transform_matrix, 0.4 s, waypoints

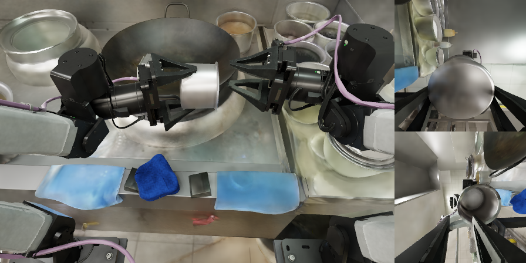R 248 -60 398, 23 97 -1, -2 0 -100, 40. L 253 22 359, 26 -97 0, 2 0 100, 84. Camera -92 4 667, 62 1 -79, 1 -100 0
right matrix: 0.973 -0.024 0.228 0.248 -0.228 -0.002 0.974 -0.060 -0.022 -1.000 -0.008 0.398; gripper: 0.040
left matrix: 0.966 0.015 0.256 0.253 0.256 0.004 -0.967 0.022 -0.016 1.000 0.000 0.359; gripper: 0.084

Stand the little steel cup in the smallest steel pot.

right matrix: 0.982 -0.018 0.190 0.261 -0.190 0.016 0.982 -0.023 -0.021 -1.000 0.012 0.404; gripper: 0.038
left gripper: 0.074
